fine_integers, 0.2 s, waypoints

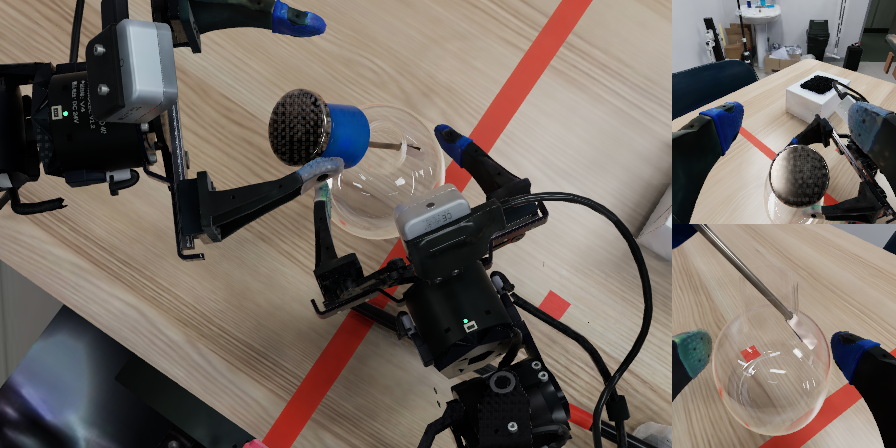R 296 46 86, 52 82 -25, 84 -53 -1, 83. L 276 79 235, 66 -75 -1, -75 -66 0, 75. Camera 139 -23 818, 14 9 -99, 56 -83 0
29632,4559,8584,-18421,-10089,-14240,8292,27571,7935,23535,17242,-7769,17108,7485

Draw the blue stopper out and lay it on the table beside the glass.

29532,4459,8364,-18444,-10085,-14238,4229,26124,9047,19180,15499,-6329,18307,7588
